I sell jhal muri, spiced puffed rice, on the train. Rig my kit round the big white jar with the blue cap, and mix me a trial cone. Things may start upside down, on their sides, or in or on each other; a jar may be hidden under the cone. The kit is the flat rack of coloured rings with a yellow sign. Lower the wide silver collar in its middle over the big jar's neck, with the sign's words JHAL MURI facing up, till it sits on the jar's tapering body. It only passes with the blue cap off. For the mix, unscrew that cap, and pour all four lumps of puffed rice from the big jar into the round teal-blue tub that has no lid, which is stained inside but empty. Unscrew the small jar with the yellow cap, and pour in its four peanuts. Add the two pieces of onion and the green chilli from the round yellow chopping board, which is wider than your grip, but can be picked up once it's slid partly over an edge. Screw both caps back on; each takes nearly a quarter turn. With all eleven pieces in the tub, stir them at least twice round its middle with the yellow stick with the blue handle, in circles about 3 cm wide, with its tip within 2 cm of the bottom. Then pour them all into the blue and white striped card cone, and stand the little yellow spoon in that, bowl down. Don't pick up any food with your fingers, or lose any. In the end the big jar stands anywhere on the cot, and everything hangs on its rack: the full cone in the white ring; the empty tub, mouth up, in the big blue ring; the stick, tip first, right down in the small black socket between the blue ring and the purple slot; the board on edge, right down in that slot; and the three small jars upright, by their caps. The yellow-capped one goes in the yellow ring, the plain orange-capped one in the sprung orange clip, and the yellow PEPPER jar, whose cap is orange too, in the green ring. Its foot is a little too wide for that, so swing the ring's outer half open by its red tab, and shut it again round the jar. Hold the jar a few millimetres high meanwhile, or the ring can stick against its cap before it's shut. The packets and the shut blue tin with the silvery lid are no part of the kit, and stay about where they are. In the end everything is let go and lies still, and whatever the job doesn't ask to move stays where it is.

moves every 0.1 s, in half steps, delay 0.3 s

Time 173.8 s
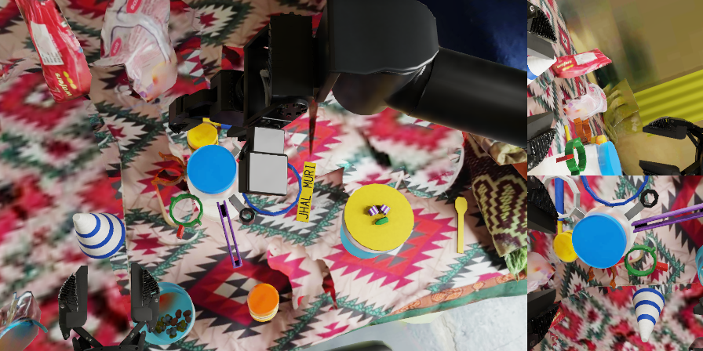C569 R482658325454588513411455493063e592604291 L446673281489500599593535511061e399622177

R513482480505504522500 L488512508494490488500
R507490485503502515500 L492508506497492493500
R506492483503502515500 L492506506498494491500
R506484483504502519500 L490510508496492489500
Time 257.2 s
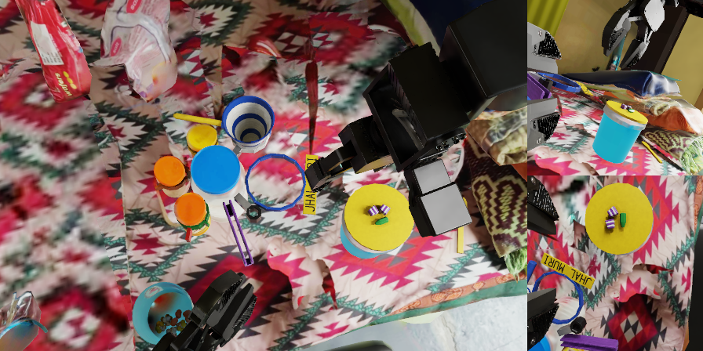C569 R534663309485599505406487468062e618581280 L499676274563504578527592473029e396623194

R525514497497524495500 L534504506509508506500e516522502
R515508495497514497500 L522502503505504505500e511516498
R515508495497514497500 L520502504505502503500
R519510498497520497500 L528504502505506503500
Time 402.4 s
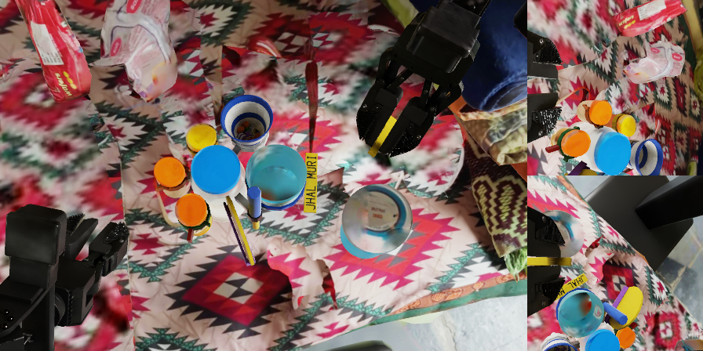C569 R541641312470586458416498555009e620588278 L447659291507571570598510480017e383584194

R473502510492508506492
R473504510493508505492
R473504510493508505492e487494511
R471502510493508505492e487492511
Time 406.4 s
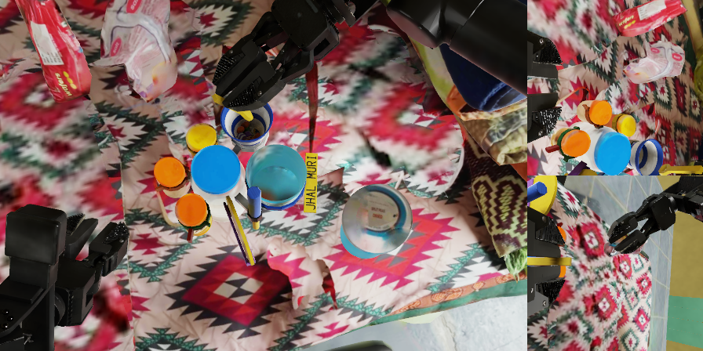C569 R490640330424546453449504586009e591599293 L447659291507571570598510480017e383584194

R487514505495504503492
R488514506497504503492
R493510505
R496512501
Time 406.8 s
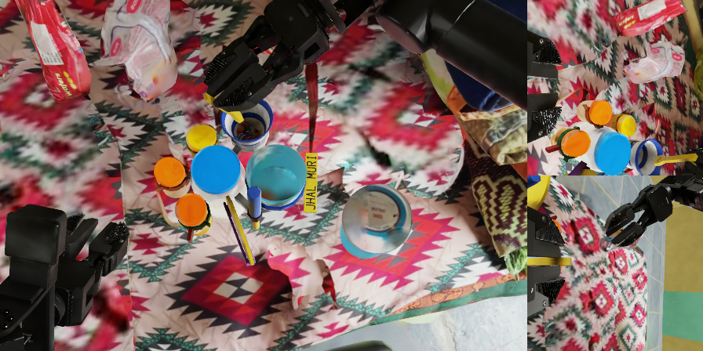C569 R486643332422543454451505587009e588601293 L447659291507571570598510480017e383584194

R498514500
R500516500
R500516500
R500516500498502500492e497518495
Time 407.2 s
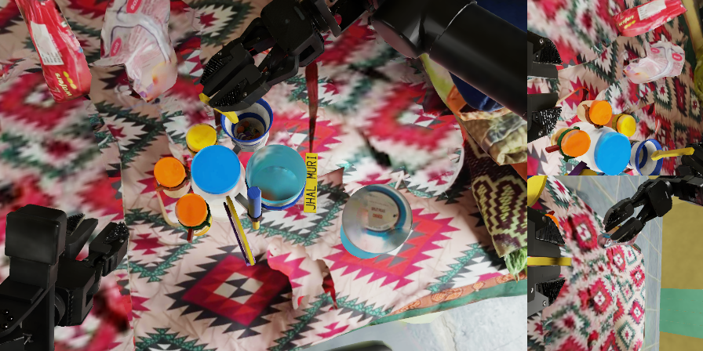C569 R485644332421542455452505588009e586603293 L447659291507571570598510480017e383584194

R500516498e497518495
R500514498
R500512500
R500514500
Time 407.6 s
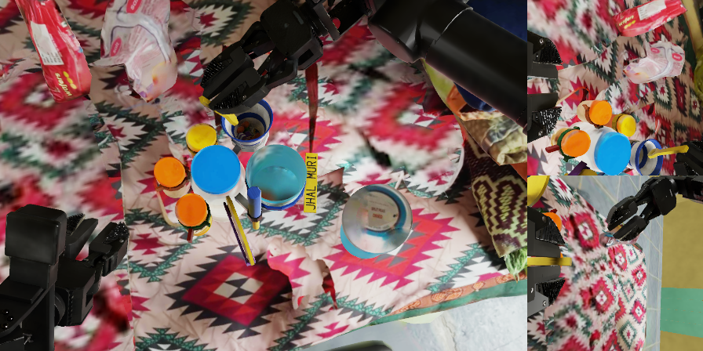C569 R485647332421541455453505588009e585604293 L447659291507571570598510480017e383584194

R500514500
R500516498
R500516498
R500516498
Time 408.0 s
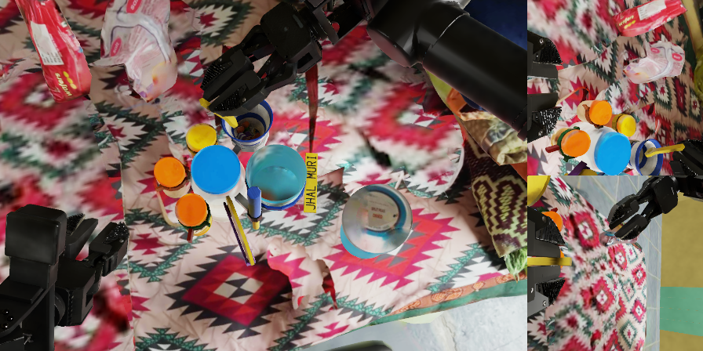C569 R485648333421541455453505588009e585606292 L447659291507571570598510480017e383584194

R502512498
R502508498
R502506498
R500506498
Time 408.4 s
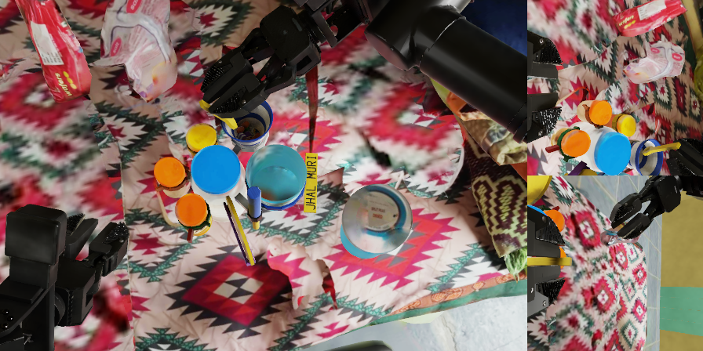C569 R485650333421541455453505588009e584607292 L447659291507571570598510480017e383584194

R500506498
R500504498
R500504498
R500504498
R500504498
R500504498
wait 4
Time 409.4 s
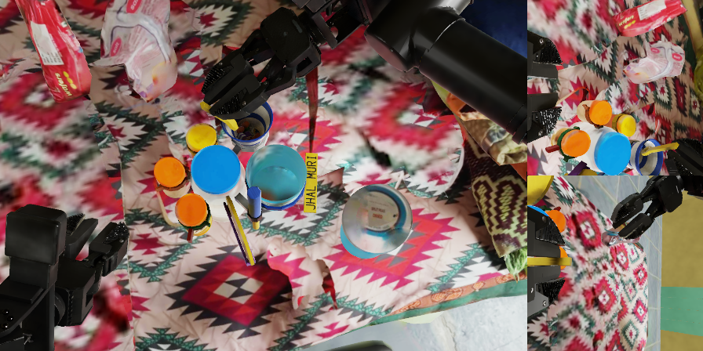C569 R485650333421541455453506588009e584607292 L447659291507571570598510480017e383584194

R502504500
R502508500
R502510500498500500492
R502508500
R502508502
R502510502
R502510500
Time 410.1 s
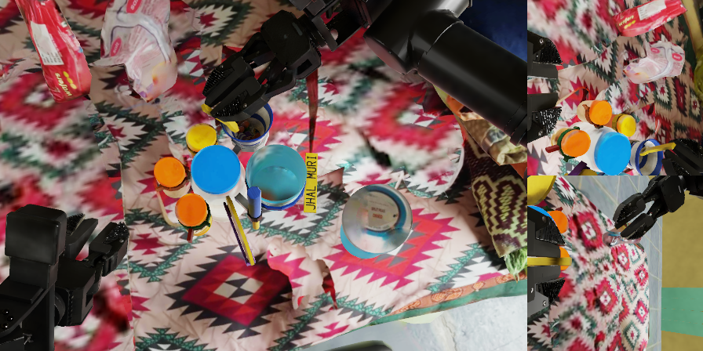C569 R485652333421541455453506588009e583608292 L447659291507571570598510480017e383584194

R502508500
R502508500498500500492
R502510502
R502510502
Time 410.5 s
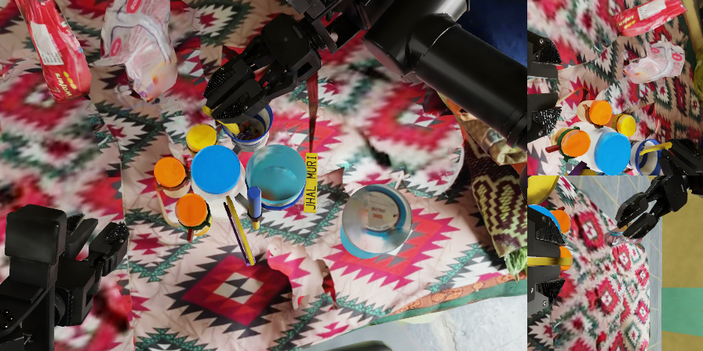C569 R485654333421541455453507588009e582608292 L447659291507571570598510480017e383584194

R502508502
R502508500
R502508500
R504510501498500500492
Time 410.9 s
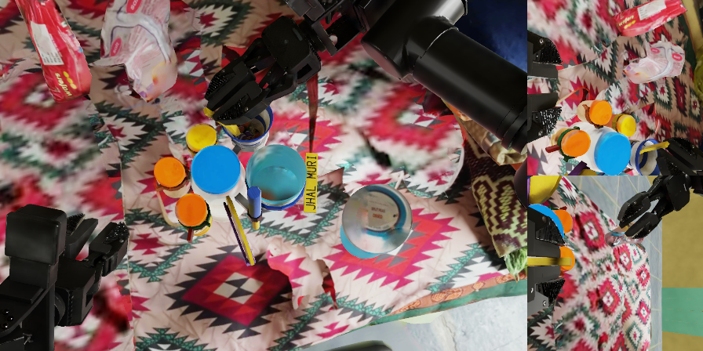C569 R485655333421541454453507588009e581609292 L447659291507571570598510480017e383584194

R502508500
R502508502
R502508502
R502510502
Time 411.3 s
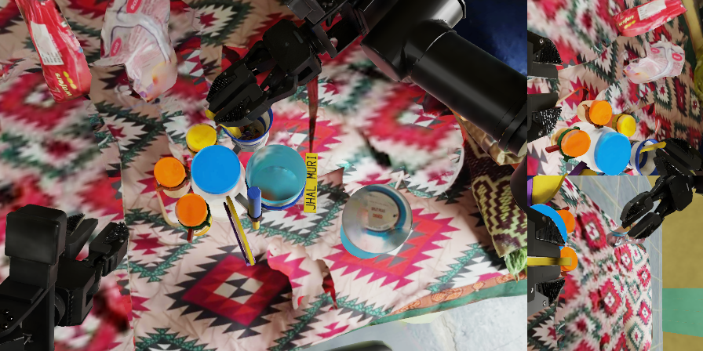C569 R486657333421541454453508588009e580610292 L447659291507571570598510480017e383584194

R502508500
R504508501
R504510501498500500492
R505512503
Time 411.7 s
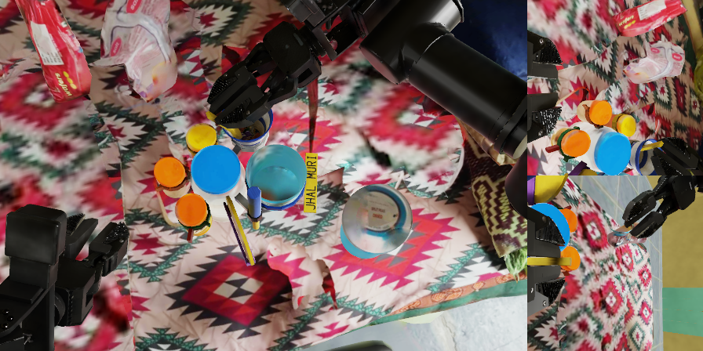C569 R486659333421541454453508588009e579610291 L447659291507571570598510480017e383584194

R500500500
R500500500500500500492
hold
hold
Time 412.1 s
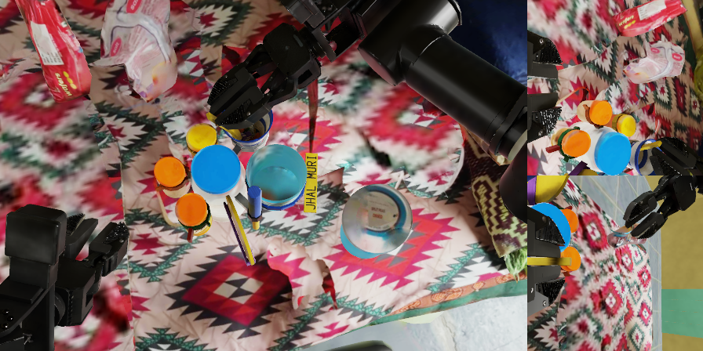C569 R486659333421540453453509588009e578611291 L447659291507571570598510480017e383584194

hold
hold
R502500500500500500516
R502500500500500500516
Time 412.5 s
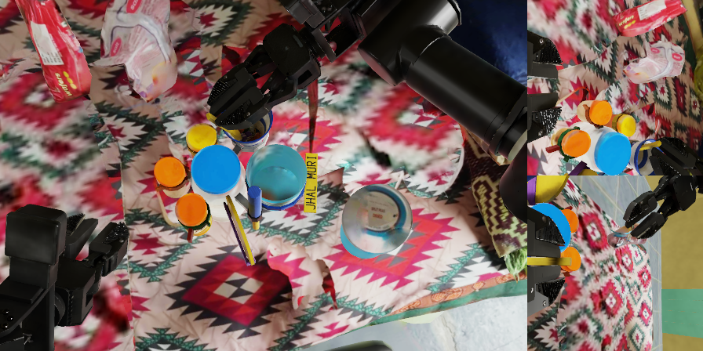C569 R486659333421540453452508587009e578611291 L447659291507571570598510480017e383584194

R500500500500500500513
R500500502500500500506
hold
hold
hold
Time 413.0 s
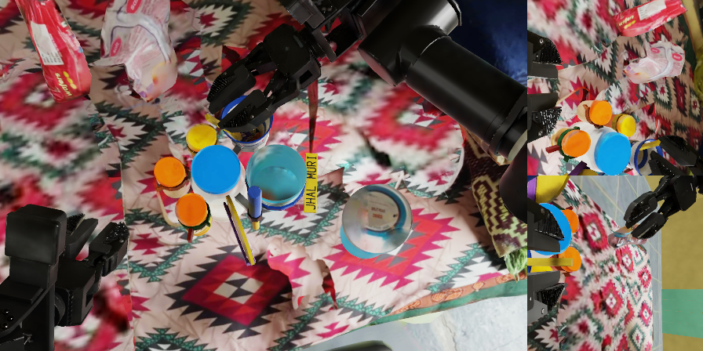C569 R486660333421540453452509587023e578611291 L447659291507571570598510480017e383584194

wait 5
R509494504
R520490511
R527486516
R527486518
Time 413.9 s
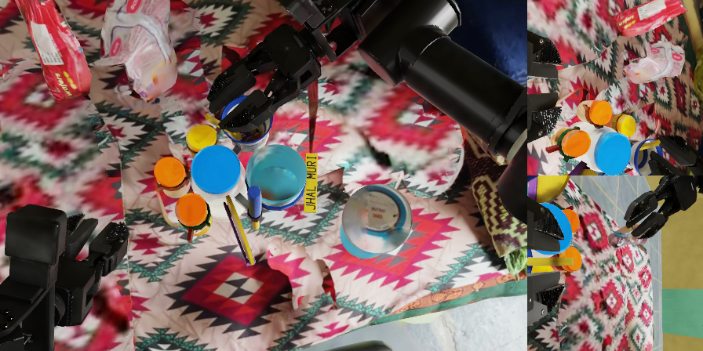C569 R486660333422540453452509587023e578611291 L447659291507571570598510480017e383584194

R525488518
R521490515
R524492514
R526492512
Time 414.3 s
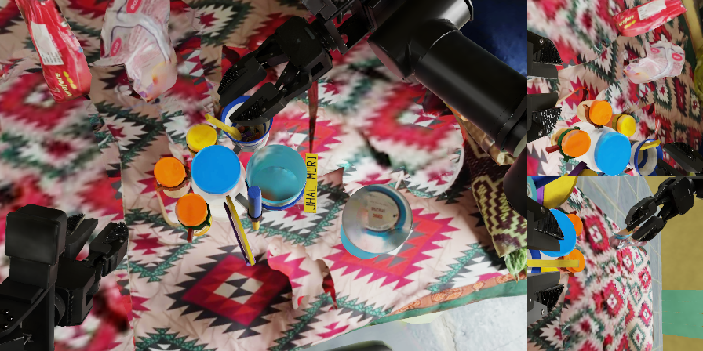C569 R491658335422540452452509587023e579610292 L447659291507571570598510480017e383584194

R529492515
R529492515
R529492515
R528492514
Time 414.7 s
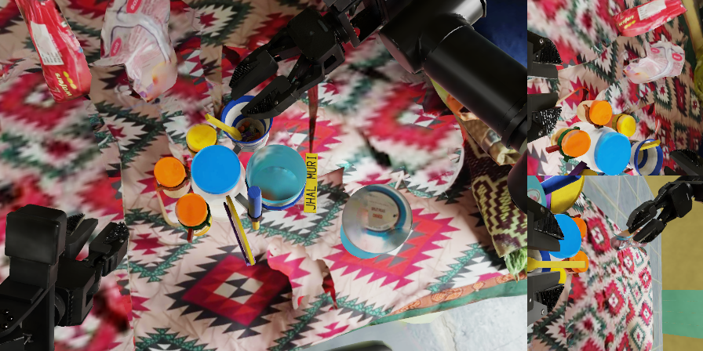C569 R495656337422540452452509587023e580609292 L447659291507571570598510480017e383584194

R528494512
R530496511
R532498511
R530498511
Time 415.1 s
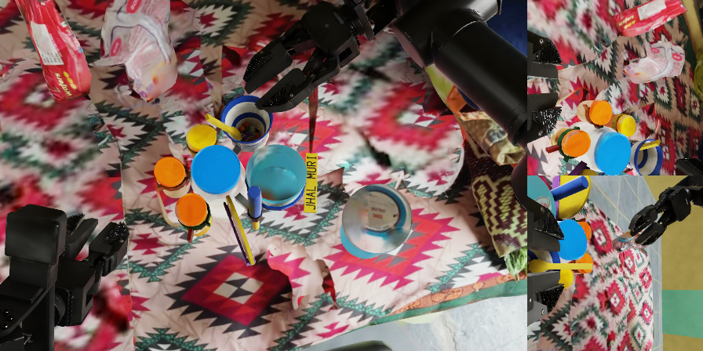C569 R501655339422540452452509587023e581608292 L447659291507571570598510480017e383584194

R528498511
R528498511
R526498510
R515498507
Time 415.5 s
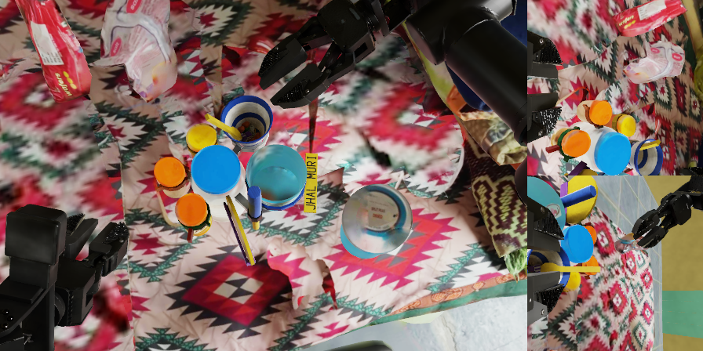C569 R507655341422540452452509587023e582608292 L447659291507571570598510480017e383584194

R513498505
R515498505
R519498506
R517498508
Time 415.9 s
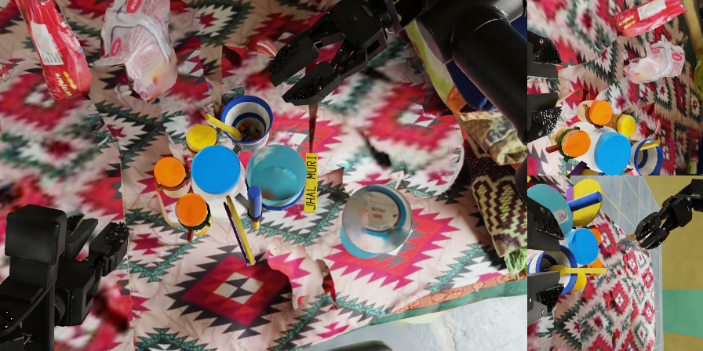C569 R511655342422540453452509587023e582608292 L447659291507571570598510480017e383584194

R513498505
R513498505
R511498505
R511498505
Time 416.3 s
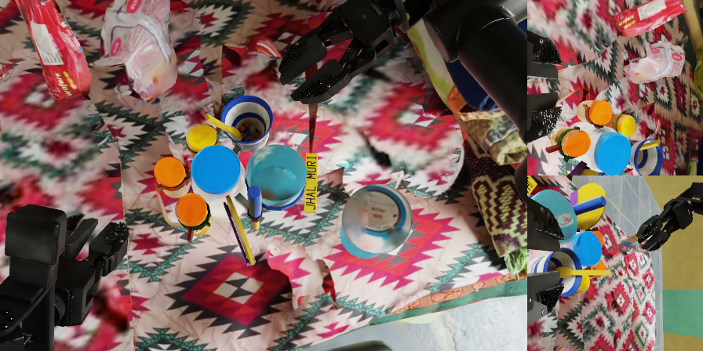C569 R514655343421540453452509587023e581608292 L447659291507571570598510480017e383584194

R509498504
R509498504
R511498507
R509496504
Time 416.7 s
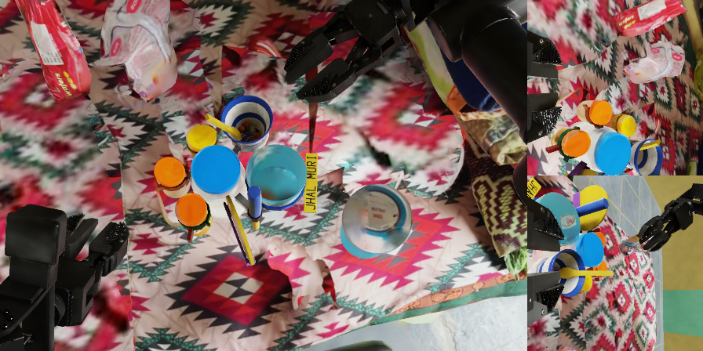C569 R516655343422540453452509587023e581608292 L447659291507571570598510480017e383584194

R509496504
R511498505
R511498505
R509498504
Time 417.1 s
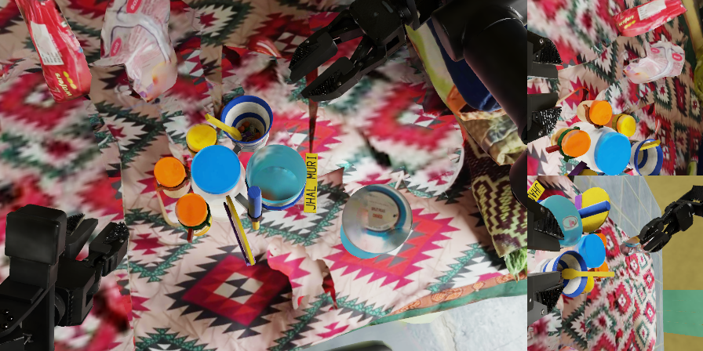C569 R518655343422540453452509587023e580608292 L447659291507571570598510480017e383584194

R507498504
R503498503
hold
hold
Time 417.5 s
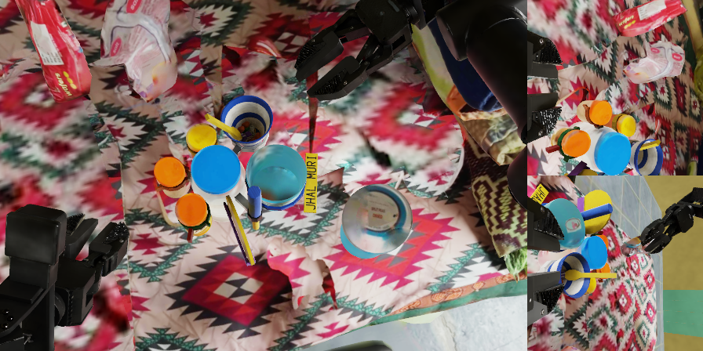C569 R520655344422540453452509587023e579608293 L447659291507571570598510480017e383584194

hold
hold
hold
hold
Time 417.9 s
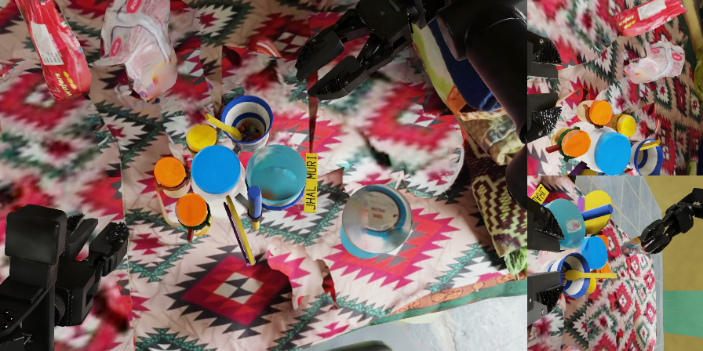C569 R520655344421540453452509587023e579608293 L447659291507571570598510480017e383584194

hold
R500500502500500500540 L500500500500500500540
R500500502500500500540 L500500500500500500540
R500500500500500500540 L500500500500500500540
R500500500500500500532 L500500500500500500539
R500500500500500500521 L500500500500500500528
R500500500500500500512 L500500500500500500518
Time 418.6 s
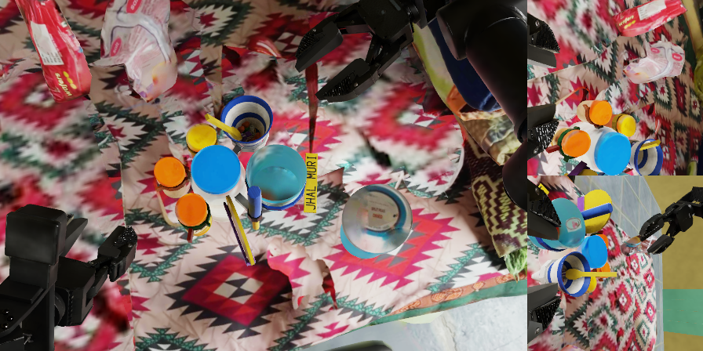C569 R520655344421540453452509587061e578607293 L447659291507571570598510480054e383584194

R498500498500500500505 L500500500500500500507
hold
hold
R500504498
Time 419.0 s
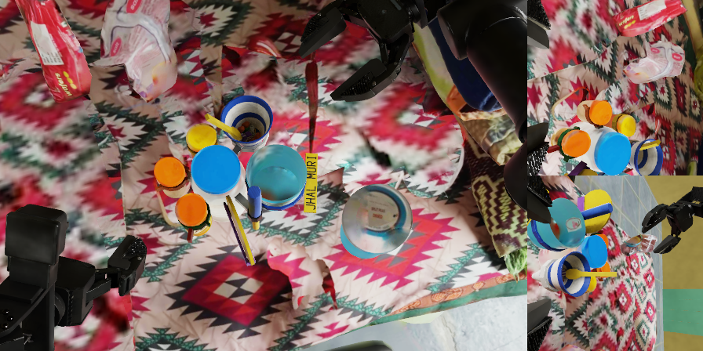C569 R520655345421540453453508588082e579607293 L447659291507571570598510480082e383584194

R500504498
hold
hold
hold
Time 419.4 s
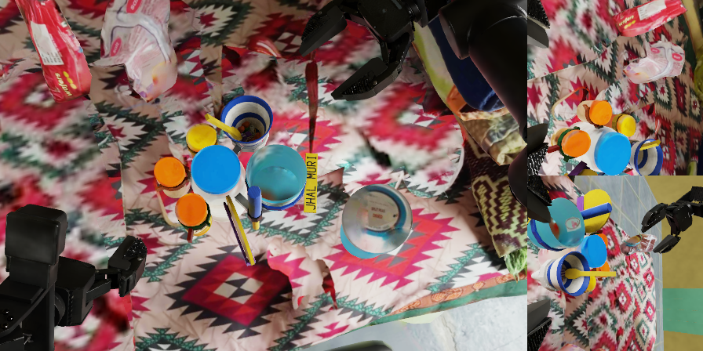C569 R520654345421540453453509588083e580607293 L447659291507571570598510480082e383584194

hold
hold
hold
hold
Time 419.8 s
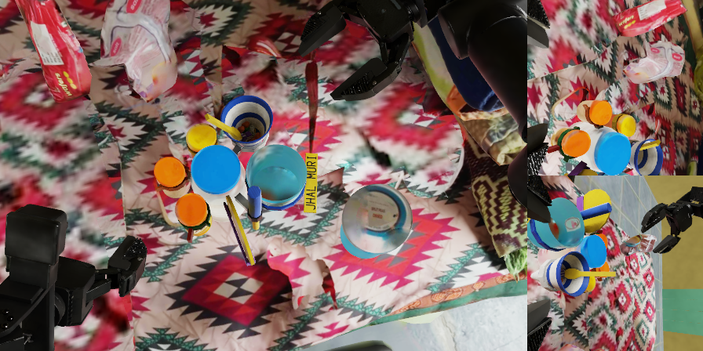C569 R520654344421540453452509588083e580607293 L447659291507571570598510480082e383584194

hold
hold
hold
hold
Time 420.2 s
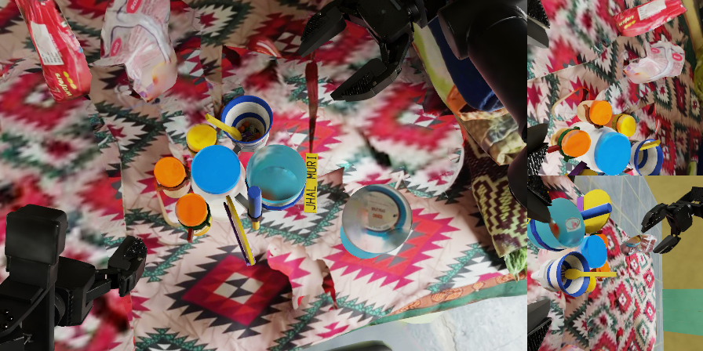C569 R520654344421540453452509588083e580607293 L447659291507571570598510480082e383584194

hold
hold
hold
hold
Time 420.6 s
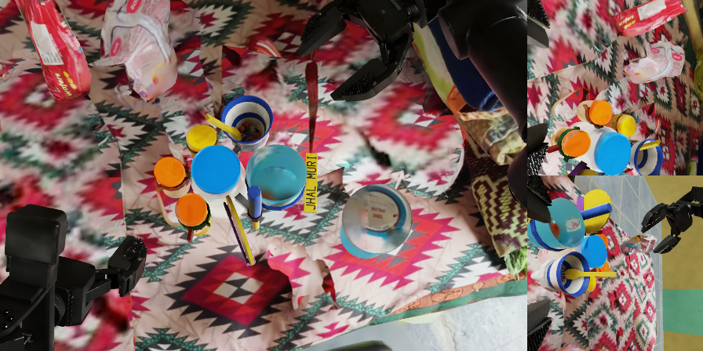C569 R520654344421540453452509588083e580607293 L447659291507571570598510480082e383584194

hold
hold
hold
hold
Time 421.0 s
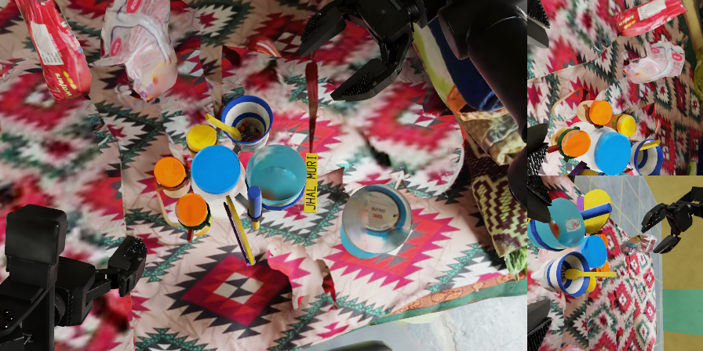C569 R520654344421540453452509588083e580607293 L447659291507571570598510480082e383584194

done
